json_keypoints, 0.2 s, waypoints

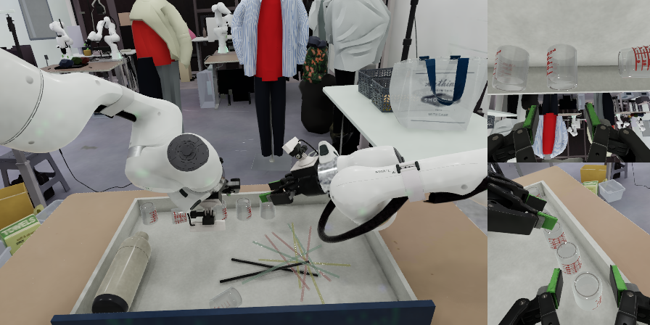R 657 -76 86, 40 81 -43, 90 -44 0, 56. L 655 63 95, 73 -1 -69, 1 100 0, 55. Camera -97 -48 556, 89 4 -45, 1 -100 -7
{"right": {"points": [609.9, -174.1, 137.4, 623.4, -60.0, 86.3, 691.3, -92.9, 86.5]}, "left": {"points": [567.5, 64.5, 177.3, 655.1, 100.6, 94.6, 654.0, 25.3, 94.8]}}

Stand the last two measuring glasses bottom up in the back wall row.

{"right": {"points": [609.9, -176.0, 144.2, 623.3, -61.9, 92.9, 691.1, -94.7, 92.9]}, "left": {"points": [567.5, 64.5, 177.5, 655.1, 100.6, 94.7, 654.0, 25.3, 95.0]}}
